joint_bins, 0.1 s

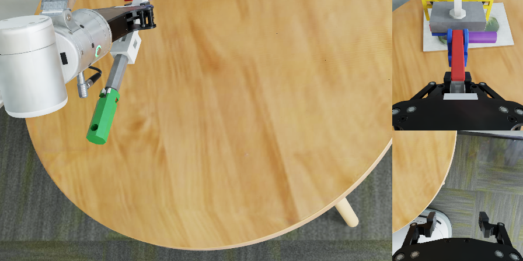R joints 84 46 -95 -71 121 61 -32, 530 -289 127, 19 4 -98, 16 -99 -1, 57. L joints -65 15 79 -56 -97 27 43, 656 95 107, 63 -1 -78, -1 -100 0, 14. Camera 309 -208 715, 28 31 -91, 10 -95 -29

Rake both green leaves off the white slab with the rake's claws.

128 128 128 128 128 128 128 212 131 127 129 130 128 127 129 0
